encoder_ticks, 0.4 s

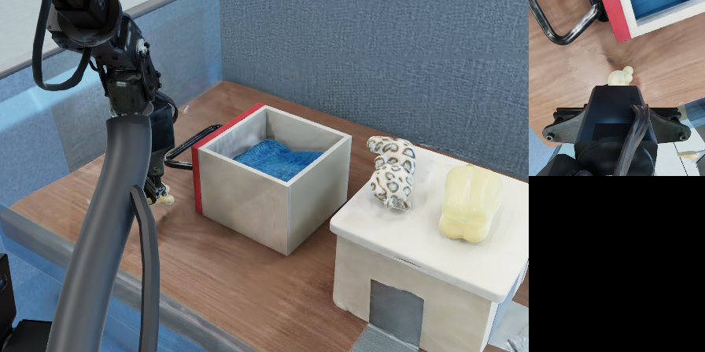R joints 32 11 31 1 46 48, 238 142 50, 0 0 -100, -31 -95 0, 14. Camera -100 -286 449, 64 51 -58, 62 -78 0
2411,2172,2405,2062,2569,2596,14

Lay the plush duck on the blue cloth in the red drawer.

2398,2124,2373,2060,2648,2546,0
